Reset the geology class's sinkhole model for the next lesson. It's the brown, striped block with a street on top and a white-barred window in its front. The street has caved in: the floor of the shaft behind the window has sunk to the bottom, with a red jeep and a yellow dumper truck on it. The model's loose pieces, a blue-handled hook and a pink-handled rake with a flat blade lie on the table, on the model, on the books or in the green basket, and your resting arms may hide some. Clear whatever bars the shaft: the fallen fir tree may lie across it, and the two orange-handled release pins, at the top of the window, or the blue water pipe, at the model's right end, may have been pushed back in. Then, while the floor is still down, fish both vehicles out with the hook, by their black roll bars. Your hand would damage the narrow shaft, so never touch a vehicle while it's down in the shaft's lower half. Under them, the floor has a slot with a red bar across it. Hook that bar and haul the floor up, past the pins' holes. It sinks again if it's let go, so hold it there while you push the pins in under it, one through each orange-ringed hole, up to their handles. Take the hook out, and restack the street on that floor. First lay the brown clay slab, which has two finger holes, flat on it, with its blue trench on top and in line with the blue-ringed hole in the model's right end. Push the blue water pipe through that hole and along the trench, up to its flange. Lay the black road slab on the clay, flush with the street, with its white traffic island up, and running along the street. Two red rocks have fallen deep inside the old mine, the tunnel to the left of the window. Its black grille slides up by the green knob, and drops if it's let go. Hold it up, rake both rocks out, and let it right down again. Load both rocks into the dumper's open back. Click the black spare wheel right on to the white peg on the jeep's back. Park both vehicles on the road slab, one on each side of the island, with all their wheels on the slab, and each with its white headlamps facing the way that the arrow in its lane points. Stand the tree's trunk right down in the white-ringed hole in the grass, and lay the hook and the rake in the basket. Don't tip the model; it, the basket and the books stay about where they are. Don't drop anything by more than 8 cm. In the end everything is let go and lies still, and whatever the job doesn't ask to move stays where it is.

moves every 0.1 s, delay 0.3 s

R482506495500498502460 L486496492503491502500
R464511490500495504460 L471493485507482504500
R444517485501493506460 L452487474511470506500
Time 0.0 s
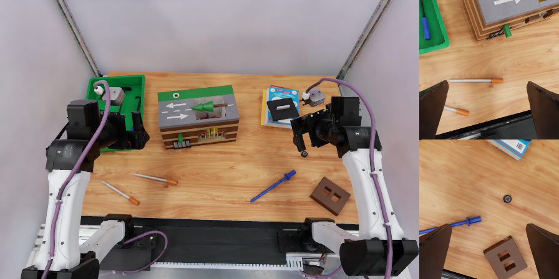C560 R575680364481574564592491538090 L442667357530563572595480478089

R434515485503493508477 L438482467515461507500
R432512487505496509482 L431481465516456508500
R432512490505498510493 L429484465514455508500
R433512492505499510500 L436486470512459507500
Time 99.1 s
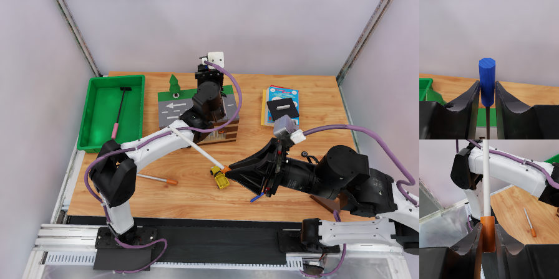C560 R507625309404500527526529592016 L494648410488489599599504512016

L492447489
L493450489
L494460490
L496470492
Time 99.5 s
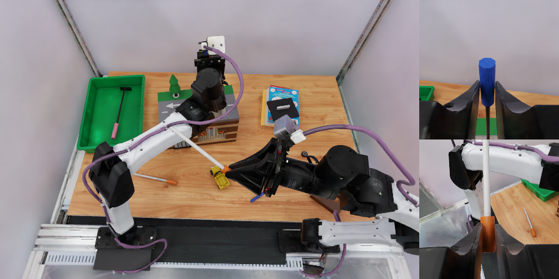C560 R507625309404500527526529592016 L494633410488487598599501512016

L499486495497498502490
L501497497497498503490
L501501497497498503490
L500500496498498502490
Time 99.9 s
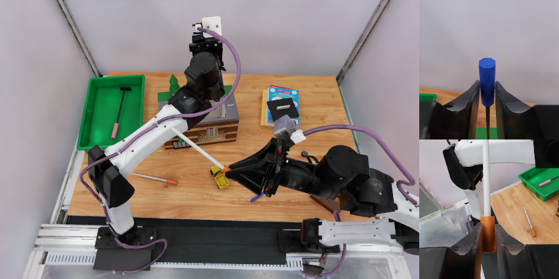C560 R507625309404500527526529592016 L493621408487485598599499513016

L499497495
L499496495
L499495495
L498495497
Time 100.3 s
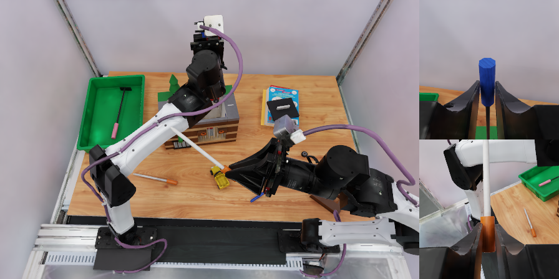C560 R507625309404500527526529592016 L493623408488487598599501513016

L498497499
hold
hold
hold
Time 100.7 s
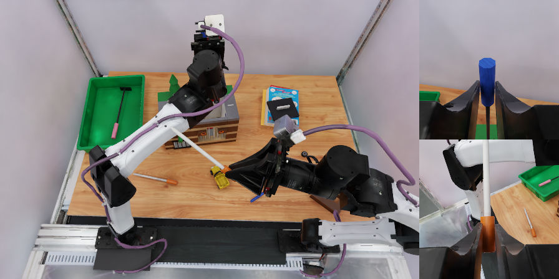C560 R507625309404500527526529592016 L493621407486488598599501514016

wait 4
R508495498500500502490 L501498485500507499490
R517491496501500504490 L501496469500513500490
R531483493502500507490 L503496446500522500490
R543478490503499509490 L503490428501530498490
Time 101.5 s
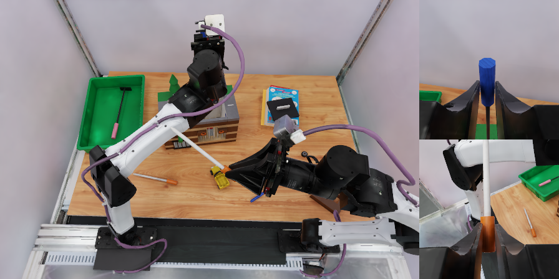C560 R507625309404500527526529592016 L493622407486488598599502514016

R544478489503499509490 L508489421502535495490
R539482490503499507490 L515495422502537495490
R526489493502499504490 L532517433500538497490
R516495496501499501490 L548537443498539500490
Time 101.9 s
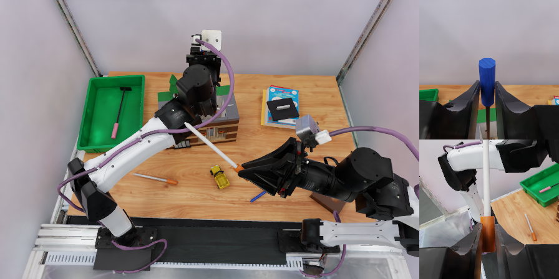C560 R519618307404489527523530593016 L493620389508489599600504493016

R510498497 L562555463497535502490
R507498496 L568560477498531501490
R505497497 L567557492499525498490
R504497497 L566552501500520495490
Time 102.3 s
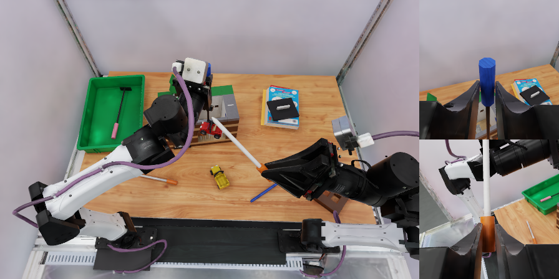C560 R525615305405485526521529593016 L501625370540488591591503460016

R505497498 L565548506501517493490
R504497498 L562545507502516492490
R504497499 L556542506502515491490
R503499499 L551539505502514491490
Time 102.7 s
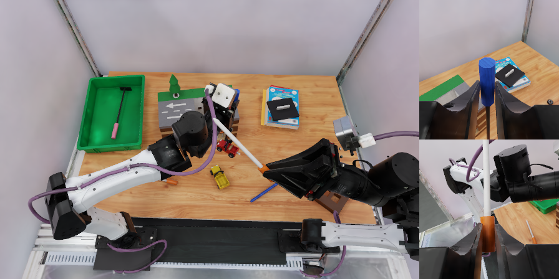C560 R525615305405485526521529593016 L521645371557494582582505443016

L535536502502511491490
L521534499502508491490
L507524496502505491490
L501515496502504491490
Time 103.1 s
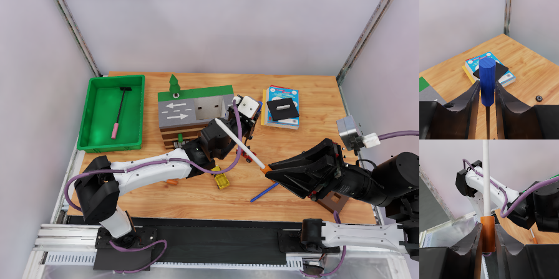C560 R526614305404484525520529594016 L537662375566495575575505434016

L499509496502503492490
L499509496502502493490
L499513496501502494490
L498517497500502495490
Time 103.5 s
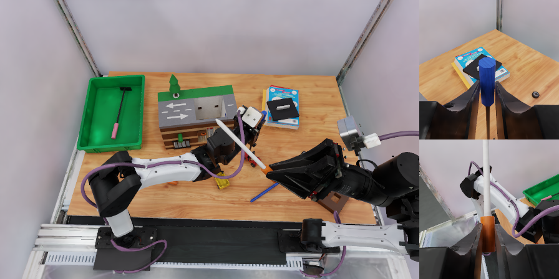C560 R526614305404485525520529594016 L540670374568492573573503432016

L496514498500502496490
L495510499500502496490
L492506502500502497490
L490505504499502497490
